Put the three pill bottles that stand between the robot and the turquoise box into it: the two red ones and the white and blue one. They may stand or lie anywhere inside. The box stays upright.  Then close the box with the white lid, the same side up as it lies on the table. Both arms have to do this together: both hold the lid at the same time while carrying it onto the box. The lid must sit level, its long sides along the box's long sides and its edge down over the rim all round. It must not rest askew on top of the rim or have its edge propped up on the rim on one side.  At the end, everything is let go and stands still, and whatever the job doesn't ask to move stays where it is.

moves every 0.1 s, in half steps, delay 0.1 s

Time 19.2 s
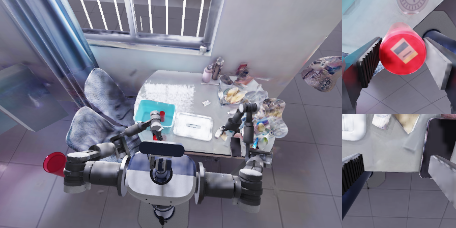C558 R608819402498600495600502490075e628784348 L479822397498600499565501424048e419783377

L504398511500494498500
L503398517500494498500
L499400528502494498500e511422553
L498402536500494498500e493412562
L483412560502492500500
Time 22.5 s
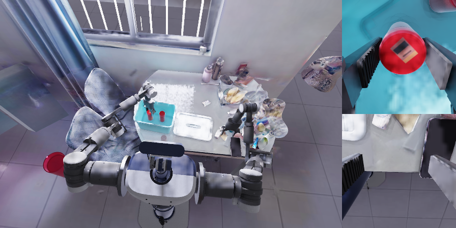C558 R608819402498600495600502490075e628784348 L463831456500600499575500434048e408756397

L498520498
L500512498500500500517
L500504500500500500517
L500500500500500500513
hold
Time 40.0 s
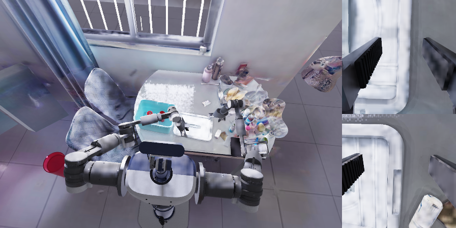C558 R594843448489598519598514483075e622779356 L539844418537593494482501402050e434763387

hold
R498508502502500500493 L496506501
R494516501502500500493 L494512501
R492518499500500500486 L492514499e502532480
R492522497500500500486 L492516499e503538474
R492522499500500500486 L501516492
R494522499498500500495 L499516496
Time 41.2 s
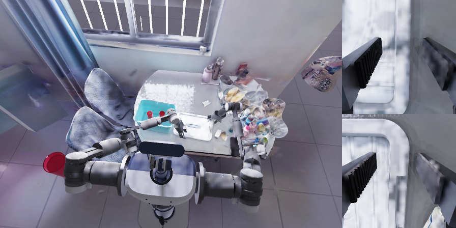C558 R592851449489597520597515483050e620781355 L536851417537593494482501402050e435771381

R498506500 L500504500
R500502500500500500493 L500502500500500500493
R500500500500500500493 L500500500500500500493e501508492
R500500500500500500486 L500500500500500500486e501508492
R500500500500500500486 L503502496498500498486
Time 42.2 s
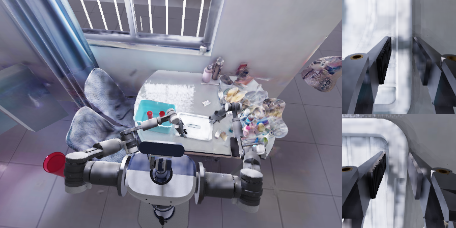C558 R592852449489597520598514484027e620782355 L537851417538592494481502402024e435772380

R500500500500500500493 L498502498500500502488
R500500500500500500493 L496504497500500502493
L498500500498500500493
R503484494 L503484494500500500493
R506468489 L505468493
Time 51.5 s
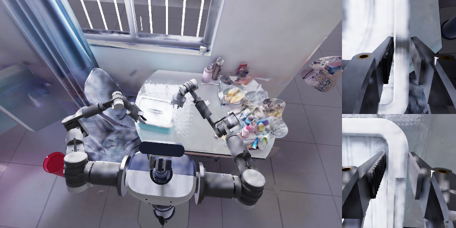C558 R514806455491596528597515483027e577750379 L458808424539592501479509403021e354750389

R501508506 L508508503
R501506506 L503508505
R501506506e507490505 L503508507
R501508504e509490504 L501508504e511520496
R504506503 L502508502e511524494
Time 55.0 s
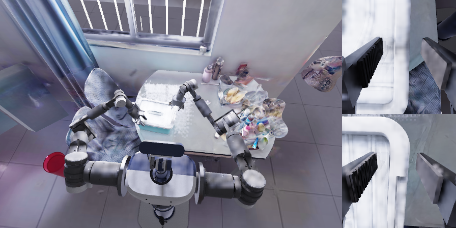C558 R513812455489597521597514483049e577746380 L458812424537593494480502402048e361759389

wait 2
R500486500 L500484500498500500500
R500472500 L500470500496500499500
R504450501 L497448506494500501500
R510432500 L490432508491500503500
R522428500 L480426519494500501500
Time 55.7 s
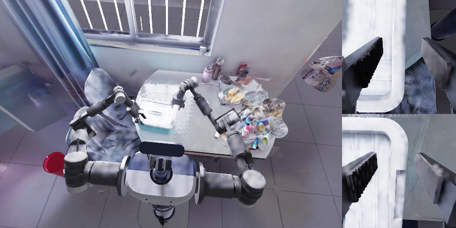C558 R514806454489598519598514483049e577743381 L456804423536593490480497402048e362755391

R533428498 L471428523494500501500
R533444500 L476442520494498501500
R524456500 L483456517
R514478501 L490476510
R504494503 L497492504
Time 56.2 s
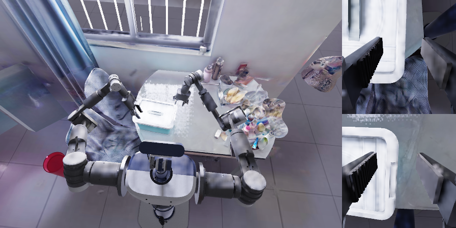C558 R520791453489597520598514483049e582737383 L451790427536592485481491402048e363745395

hold
hold
hold
hold
hold
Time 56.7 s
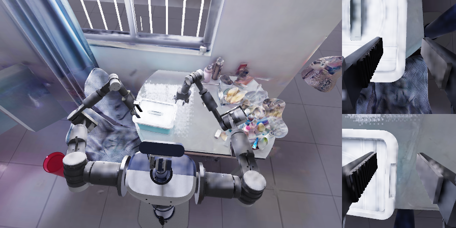C558 R520791453489597520598514483049e582737383 L451789428536592485481492402048e363745395

hold
hold
hold
hold
hold
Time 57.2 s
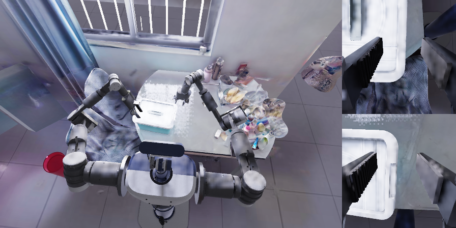C558 R520791453489597520598514483049e582737383 L451789428536592485481492402048e363745395

hold
hold
hold
hold
hold
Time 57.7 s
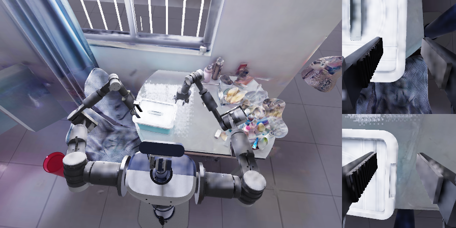C558 R520791453489597520598514483049e582737383 L451789428536592485481492402048e363745395

done
